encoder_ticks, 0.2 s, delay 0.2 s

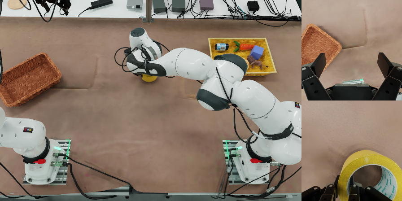R joints 69 56 -26 -74 21 122 10, 470 35 48, 1 -5 -100, 50 -86 5, 21. L joints -3 -1 -6 -99 1 99 1, 554 425 429, 2 1 -100, -20 -98 -1, 88. Camera -254 18 1129, 45 -2 -89, -1 -100 2
2828,2681,1755,1205,2292,3436,2167,21,2012,2041,1974,916,2056,3177,2055,88

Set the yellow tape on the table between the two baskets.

2810,2694,1773,1220,2314,3450,2157,0,2012,2041,1974,916,2056,3177,2055,88
